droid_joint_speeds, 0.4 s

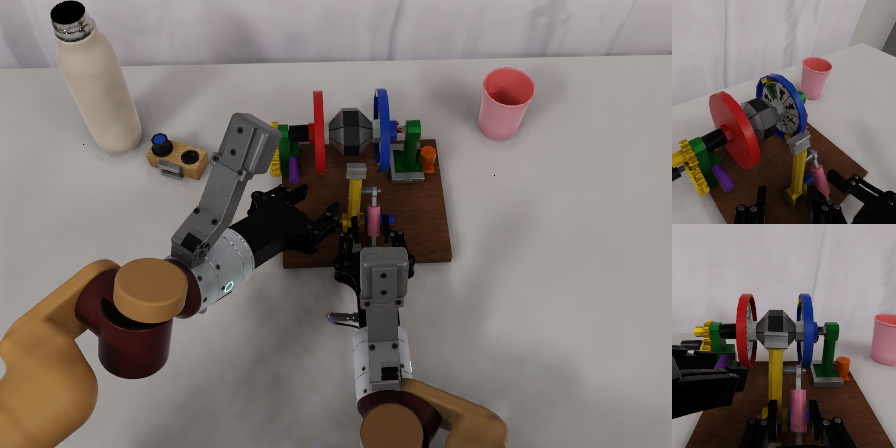R joints 41 11 -80 -68 46 -16 -58, 591 -24 58, 99 -2 -11, -2 -100 0, 27. L joints -54 41 72 -84 -69 15 0, 600 38 100, 66 -59 -46, -65 -76 5, 36. Camera 172 42 774, 51 -3 -86, -6 -100 0

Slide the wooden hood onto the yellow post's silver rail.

[0.00, 0.00, 0.00, 0.00, 0.00, 0.00, 0.00, 0.60, -0.07, 0.06, -0.07, 0.07, -0.17, 0.28, 0.15, 0.47]
